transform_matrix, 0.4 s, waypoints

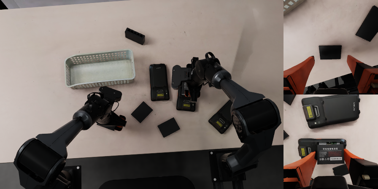R 312 -198 50, 8 8 -99, 98 -18 7, 72. L 205 128 45, 0 0 -100, -43 -90 0, 92. Camera 2 17 1105, 26 -3 -96, -10 -99 0
right matrix: 0.172 0.982 0.083 0.312 0.980 -0.179 0.084 -0.198 0.097 0.067 -0.993 0.050; gripper: 0.072
left matrix: 0.904 -0.428 -0.004 0.205 -0.428 -0.904 -0.001 0.128 -0.003 0.002 -1.000 0.045; gripper: 0.092

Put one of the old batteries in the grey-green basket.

right matrix: 0.181 0.980 0.084 0.312 0.978 -0.188 0.092 -0.198 0.105 0.065 -0.992 0.036; gripper: 0.053
left matrix: 0.901 -0.434 -0.004 0.205 -0.434 -0.901 0.000 0.130 -0.004 0.002 -1.000 0.013
